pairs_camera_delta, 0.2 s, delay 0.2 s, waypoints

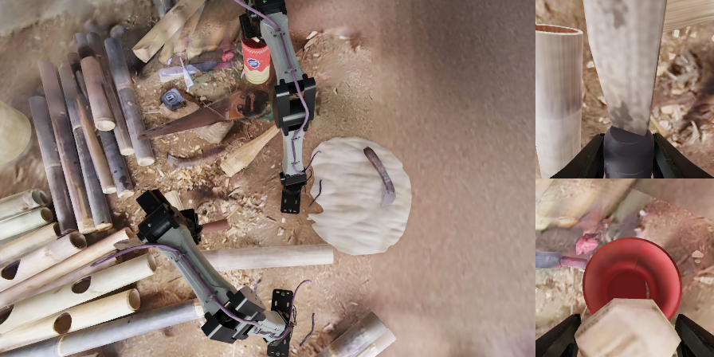R -38 -500 829, -17 -37 91, 97 -25 8, 60. L -228 160 762, 0 26 97, -20 -94 26, 29. Camera 940, 0 -26 -96

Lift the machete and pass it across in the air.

R: position x=-2 y=-15 z=+20 rotation rx=+0.2 ry=+0.3 rz=+0.5 grip=-27 | L: position x=+0 y=+0 z=-1 rotation rx=+0.0 ry=-0.2 rz=+0.1 grip=-29
